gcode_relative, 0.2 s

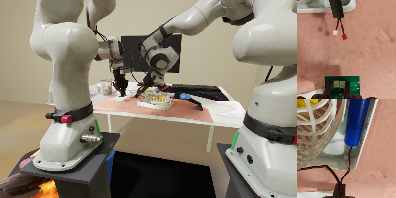R 419 189 58, 11 63 -77, -98 18 1, 2. L 452 293 55, -5 -15 -99, -95 33 0, 17. Camera -405 -28 333, 93 16 -33, 17 -99 0

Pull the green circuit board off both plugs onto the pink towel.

T1 G91 G1 X0.0 Y0.0 Z0.0 A0.0 B0.0 C0.0 S0.4
T2 G91 G1 X-0.8 Y-2.0 Z1.0 A-0.1 B-0.2 C0.0 S0.2
